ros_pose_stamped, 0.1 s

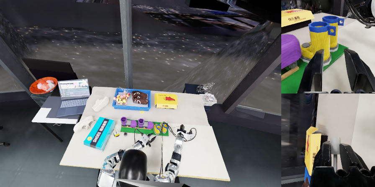R 442 -339 92, 88 -33 -33, -39 -13 -91, 14. L 338 -107 85, 68 -73 -4, -73 -68 -1, 27. Camera -85 -15 1019, 67 5 -74, 11 -99 3
right_pose: {position: {x: 0.4415, y: -0.3388, z: 0.0920}, orientation: {x: -0.549, y: 0.603, z: -0.515, w: 0.265}}
right_gripper: {position: 0.0141}
left_pose: {position: {x: 0.3381, y: -0.1068, z: 0.0853}, orientation: {x: 0.661, y: -0.292, z: 0.636, w: 0.272}}
left_gripper: {position: 0.0272}

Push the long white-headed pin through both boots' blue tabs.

right_pose: {position: {x: 0.4415, y: -0.3387, z: 0.0920}, orientation: {x: -0.549, y: 0.603, z: -0.514, w: 0.265}}
right_gripper: {position: 0.0000}
left_pose: {position: {x: 0.3711, y: -0.1334, z: 0.1117}, orientation: {x: 0.746, y: -0.291, z: 0.558, w: 0.219}}
left_gripper: {position: 0.0280}
